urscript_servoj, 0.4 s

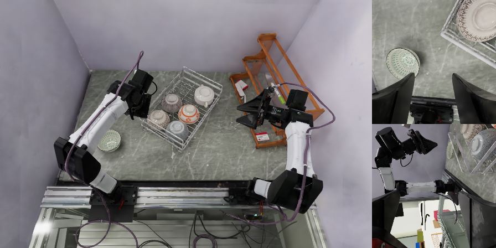R joints -18 69 64 -48 -77 28, 251 -209 317, 43 89 -18, 7 -23 -97, 90. L joints -25 88 88 -68 -21 -13, 301 217 221, 48 16 -87, -9 -97 -22, 58. Camera -189 29 957, 52 -4 -86, 0 -100 4
servoj([-0.3165, 1.2115, 1.1249, -0.8355, -1.3464, 0.4944]) # right
rq_move(3) # right
servoj([-0.4427, 1.5326, 1.5386, -1.1913, -0.3709, -0.2309]) # left
rq_move(94) # left

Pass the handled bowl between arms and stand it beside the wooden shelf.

rq_move(0) # right
servoj([-0.5113, 1.6109, 1.6084, -1.0201, -0.3141, -0.2235]) # left
rq_move(80) # left
